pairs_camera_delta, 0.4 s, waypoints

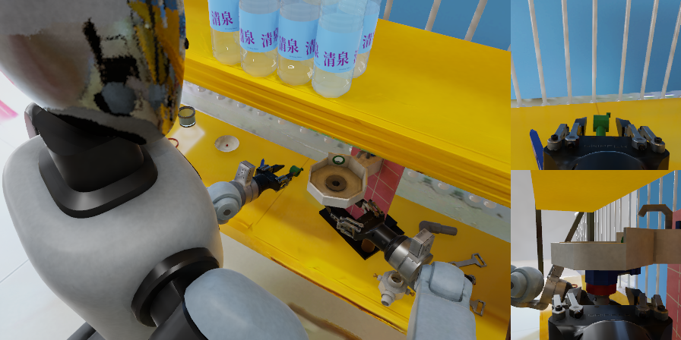R 195 69 957, -61 -55 57, 80 -43 43, 65. L 101 0 1227, 63 -27 73, 74 48 -46, 43. Camera 924, 0 -70 -71

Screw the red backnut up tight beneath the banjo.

R: position x=-8 y=+0 z=-3 rotation rx=+4.8 ry=+9.8 rz=+13.9 grip=+1 | L: position x=+0 y=+0 z=+0 rotation rx=-0.2 ry=+0.0 rz=-0.2 grip=+1
